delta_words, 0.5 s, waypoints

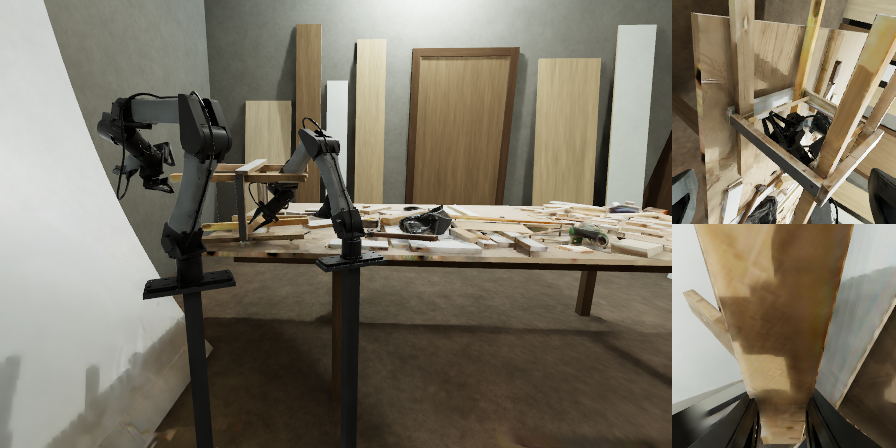R -318 271 1262, -71 65 -27, 68 74 -2, 29. L -500 69 1018, 15 60 78, -18 -76 62, 98. Camera 333, 0 20 98, 100 -1 0

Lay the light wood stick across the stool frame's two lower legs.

R right 2 up 4 tipaway 1 cw 1 tipright 1 close 29 L right 1 up 1 tipaway 0 open 1
